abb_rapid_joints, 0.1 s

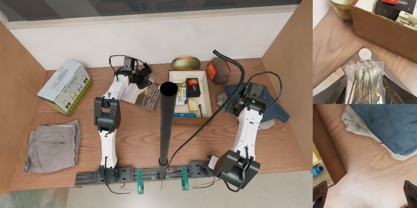R joints -29 73 67 -60 0 0, 249 -391 217, 35 -20 -91, -50 -87 0, 93. L joints -13 130 109 -37 35 44, 517 38 143, 30 -65 -70, -91 -41 -2, 42. Camera -104 18 1007, 47 -2 -88, -6 -100 -2
T_ROB_R: MoveAbsJ [-28.9,72.9,66.9,-60.4,-0.5,0.0], vmax, fine, tool0;
T_ROB_R: g_MoveTo 92.5;
T_ROB_L: MoveAbsJ [-12.7,129.5,108.6,-37.3,35.0,43.6], vmax, fine, tool0;
T_ROB_L: g_MoveTo 42.1;

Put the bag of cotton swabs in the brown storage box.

T_ROB_R: g_MoveTo 92.8;
T_ROB_L: MoveAbsJ [-16.6,123.1,103.1,-32.6,31.3,35.2], vmax, fine, tool0;
T_ROB_L: g_MoveTo 38.6;
